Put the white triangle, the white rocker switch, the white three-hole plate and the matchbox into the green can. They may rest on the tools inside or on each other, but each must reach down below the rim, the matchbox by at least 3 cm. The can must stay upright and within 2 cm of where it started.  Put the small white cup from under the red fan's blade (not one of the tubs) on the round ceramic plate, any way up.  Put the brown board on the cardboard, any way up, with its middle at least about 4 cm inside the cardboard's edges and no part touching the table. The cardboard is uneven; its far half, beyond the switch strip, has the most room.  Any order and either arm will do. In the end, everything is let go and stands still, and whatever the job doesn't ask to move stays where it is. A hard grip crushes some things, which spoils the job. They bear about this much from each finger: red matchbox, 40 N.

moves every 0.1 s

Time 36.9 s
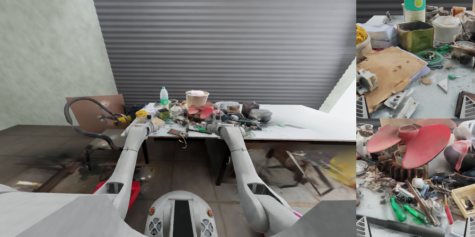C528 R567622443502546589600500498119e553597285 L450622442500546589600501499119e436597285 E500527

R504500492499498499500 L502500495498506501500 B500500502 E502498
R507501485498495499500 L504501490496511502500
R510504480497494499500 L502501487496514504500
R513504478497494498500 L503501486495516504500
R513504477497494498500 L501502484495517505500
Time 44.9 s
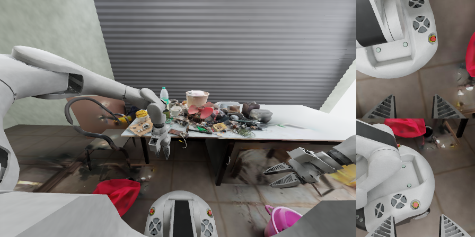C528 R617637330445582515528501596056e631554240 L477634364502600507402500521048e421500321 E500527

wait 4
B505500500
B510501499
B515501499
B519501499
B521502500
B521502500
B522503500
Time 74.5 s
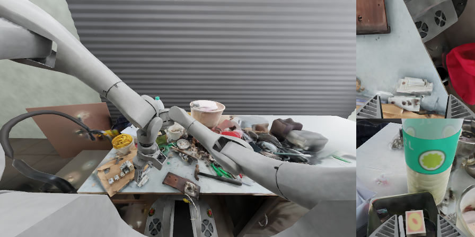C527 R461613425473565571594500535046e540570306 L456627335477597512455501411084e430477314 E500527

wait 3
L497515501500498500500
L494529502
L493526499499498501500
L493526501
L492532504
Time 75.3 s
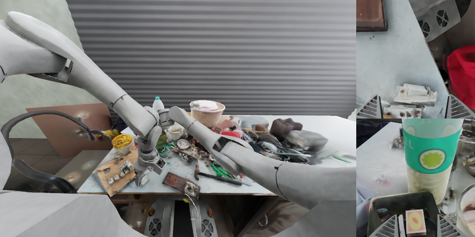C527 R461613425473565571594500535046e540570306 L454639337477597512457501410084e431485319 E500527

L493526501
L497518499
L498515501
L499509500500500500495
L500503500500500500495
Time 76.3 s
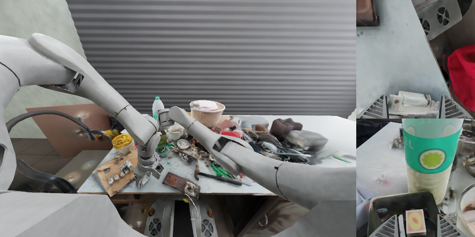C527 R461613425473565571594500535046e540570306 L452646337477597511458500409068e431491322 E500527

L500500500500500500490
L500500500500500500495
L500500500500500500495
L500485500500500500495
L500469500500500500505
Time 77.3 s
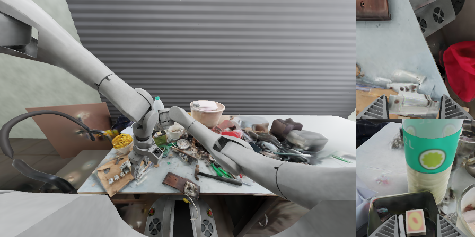C527 R461613425473565571594500535046e540570306 L452621337476596511458500409068e427471309 E500527

L502490502
L501499499
L501500498
L501500498
hold
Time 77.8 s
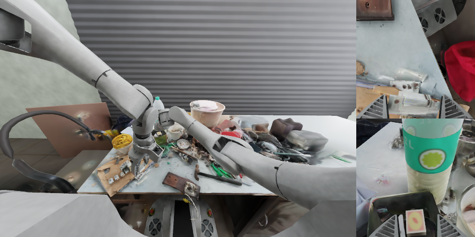C527 R461613425473565571594500535046e540571305 L452619337476597511458500409068e426470307 E500527

hold
hold
R511500490500500501500
R522501480499499502500
R528504476499499502500
R529505475499499502500e519527479
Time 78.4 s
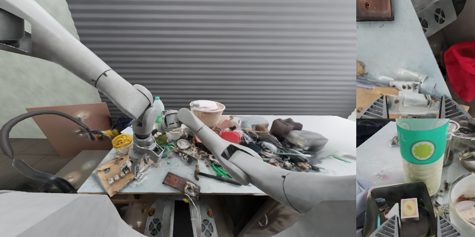C527 R469612418470565570593504536046e547578301 L452619337477597511458500409068e426470307 E500527

R529506475e516525478
R528507474499499501500
R527506474498499502500
R529505475499499502500
R528505476499499502500
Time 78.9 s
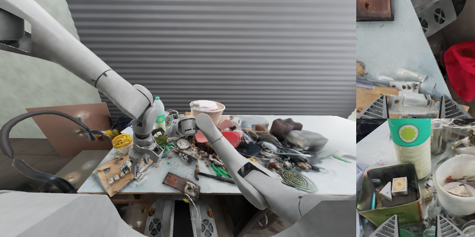C527 R482613405466564568592509538046e557588291 L452619337477597511458500409068e427470307 E500527

R529506476 L500498513500502500500
R530505475499499501500 L501497526499504501500
R529505475499498502500 L501495535500505502500
R529506476 L501496536500505502500
R529506476499499501500e541505482 L501497537500505502500
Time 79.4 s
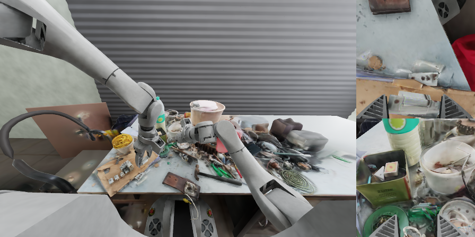C527 R496615393462564566591512540046e569594281 L453618350476596512451498413068e431469308 E500527

R528505476499499501500e547501483 L502497537500506501500
R534504481500500501500 L502498536500506501500
R532504480500499502500 L501498536500506502500
R530506477 L501498536500505502500
R529507476499499501500e545491473 L502499536501506502500e505512510
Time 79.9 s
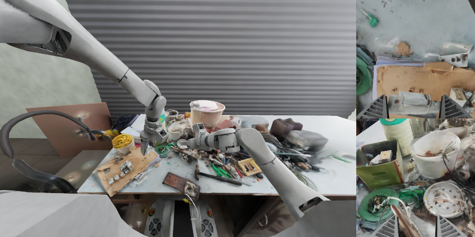C527 R510616382458563565589515542046e589593270 L455616368475596515443497418068e437472312 E500527

R529506477499498502500e548486471 L502499536501506502500e504513511
R533505480 L502500534500506501500
R532508479500499500500 L503500536500506501500
R532509479500499501500 L504500536501506501500
R531510479 L504500536501506501500
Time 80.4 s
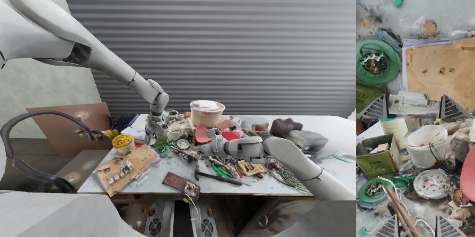C527 R526617372455562565588518544046e607587254 L457615386475595518434497425068e440478317 E500527

R531511478500498500500 L503500536501507501500
R531510479500498501500e523480458 L503500537502507501500
R531512478499498501500 L504501535501507501500
R530513479 L504501535501507501500
R532513481500498500500 L504502536502507501500
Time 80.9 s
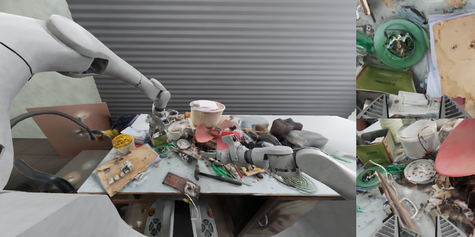C527 R542619363451560564586519548046e616578235 L459615404476594524426498433068e446485322 E500527

R532512482 L504502534502507500500
R533514483501499501500 L505507533502507500500
R533513486501498501500 L505511534502507500500
R534513487501498501500 L506513533502507500500
R535512492503498500500e496494478 L504520522502505500500
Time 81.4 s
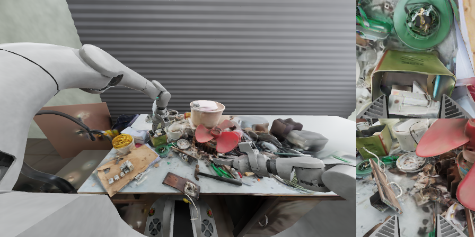C527 R558623356448557563583519552046e617572220 L462618421480593530418501442068e452496326 E500527

R536513495503498499500 L503527511501503501500
R536511498504499499500 L501529506
R534510502505499499505 L500524504
R532511505505498499505 L499519501
R527510509505498498500 L499510500500501500514e496507502
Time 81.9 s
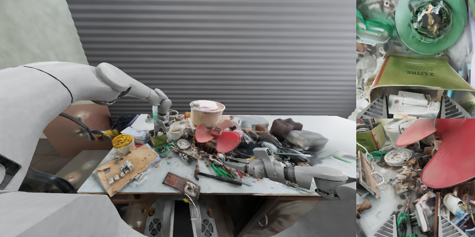C527 R575628356446553565582514556050e616570216 L463628423480593531417501444070e456505328 E500527

R522510511505498498500 L498503501501501500509e495502501
R518507513505498498500 L497502500
R516506514505498498500 L497500502
R513506515505498498500 L500484500
R513506517505498497500 L501470497
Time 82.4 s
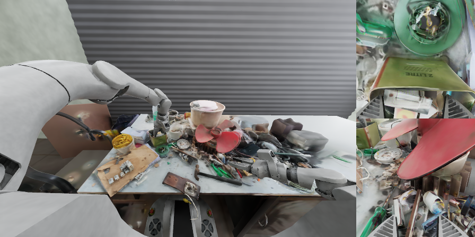C527 R583633362446550567580507559050e616573220 L463626422480593531416501445077e454503328 E500527

R508503512504499498500e496509509 L501475499
R504501508503499499500e496508506 L501477500
R501502505 L502476497
R502502505502499499500 L502475498
R501502504 L501479499
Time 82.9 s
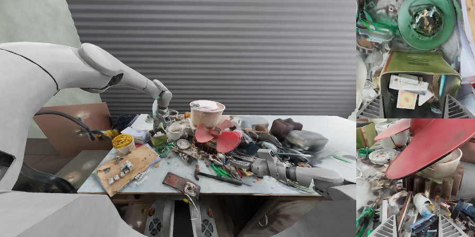C527 R586633365446548569580504560050e615575223 L464615420480593531416501445077e452494325 E500527

R500501503 L500486499
R499501502 L501489499
R499502502 L501490499
R499502502501499499500 L500490500
R499502502 L500492500
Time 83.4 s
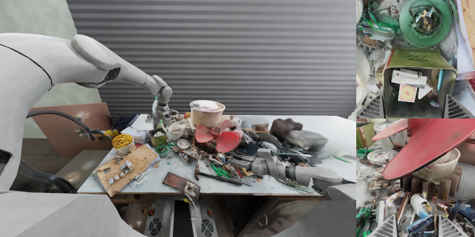C527 R587634366446548569580503560050e615576224 L465610420480593532417501445077e451491324 E500527

R500503503502499499500 L500495500
R501503504 L500498500
R500502504
R500502504501499499500
R500502504
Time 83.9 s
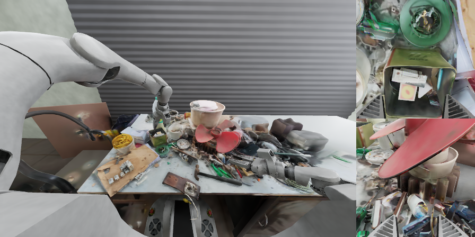C527 R588634368446547569579502561050e615576226 L465609419480593532417501445077e451490324 E500527

R499501502
R498501501
R498502500
R498502500
R498502500
hold
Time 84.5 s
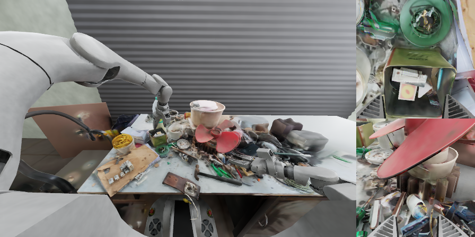C527 R588635368446547569579501561050e615577227 L465609419480593532417501445077e451490324 E500527

hold
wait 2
R498503507501495499500
R496505514501490499500
R493505526502490499495
R489506533502491499495
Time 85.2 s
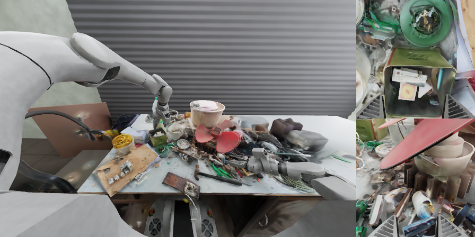C527 R583641372437548561570502571047e615579238 L465609419480593532417501445077e451490324 E500527

R490502531502493499500
R492498528503497499500
R488502523
R488504516
R491503513
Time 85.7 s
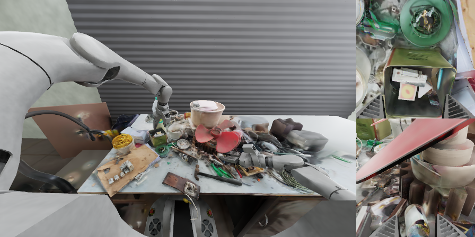C527 R578644382435548559567499575045e612583250 L465609419480593532417501445077e451490324 E500527

R494503508
R497502506
R499502503499501501495
R500501501499501501495
R500501500500501500490
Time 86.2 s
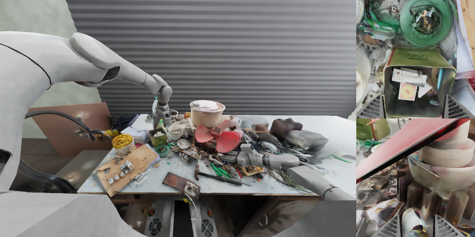C527 R576644384435548559567499574038e611584252 L465609420480593532417501445077e451490324 E500527

R500500500500500500490
R500500500500500500490
R501500501500500500490
R500500501500500500495
R500500500500500500495
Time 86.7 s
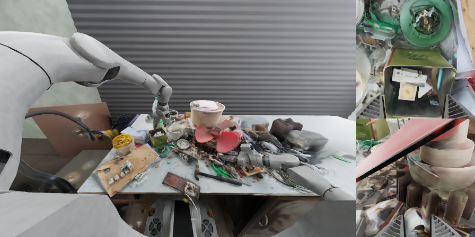C527 R577644384435547559567499574031e611584251 L465609419480593532417501445077e451490324 E500527

R503493497500500500495
R506486494500500500505
R518478484
R528476474
R525479467
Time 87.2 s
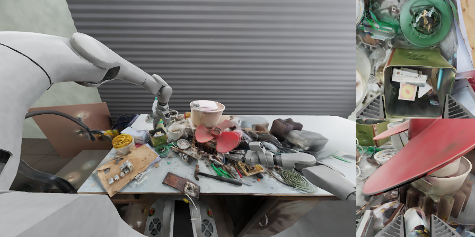C527 R584634377435547560567498574031e616579244 L465609419480593532417501445077e451490324 E500527

R517481464
R503479457
R494477450
R490483450497500501500e499487452
R490487453497500501500e494492456
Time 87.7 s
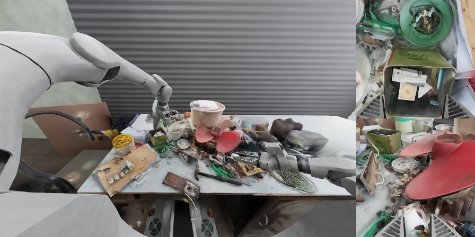C527 R585620358435547560567498574031e620570225 L465609419480593532417501445077e451490324 E500527

R494494471
R498503487
R502502497
R502499500
R502499501
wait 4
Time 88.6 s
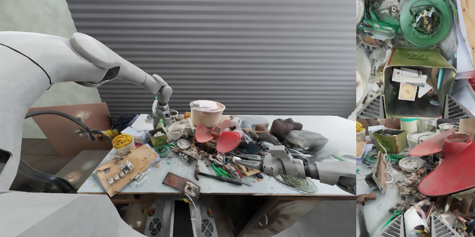C527 R584620353435547559567499574031e618570218 L465609419480593532417501445077e451490324 E500527

hold
R486498498501505502500
R471496495503510504500
R467498491502509505500
R467499493501509505500
R463500496502511505500
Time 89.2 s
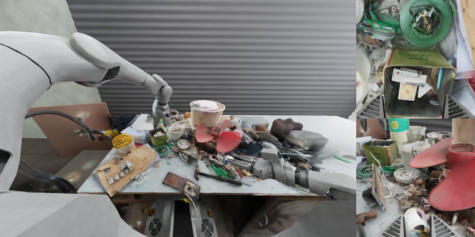C527 R571617353443541571578500563031e610572207 L465609419480593532417501445077e451490324 E500527

R461499497502511505500
R463498500501511505500
R463498504501511504500e472513485
R463497506501510503500e471515489
R465495512501510503500
